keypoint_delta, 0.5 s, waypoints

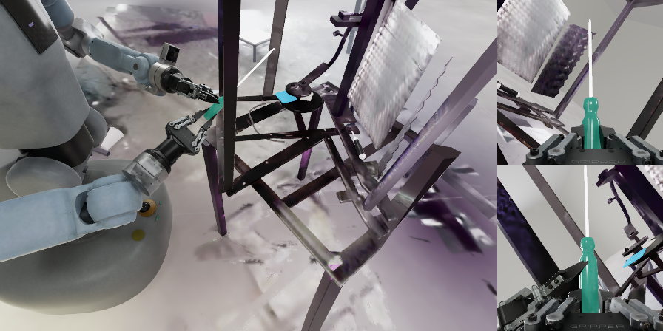R -93 379 521, 56 -11 82, 68 63 -38, 19. L -71 354 533, 76 -6 -64, -56 -56 -61, 18. Camera 1026, 0 74 67, 100 0 0

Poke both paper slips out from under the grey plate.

R499501500482481509519515488 L500500500510511511490490489
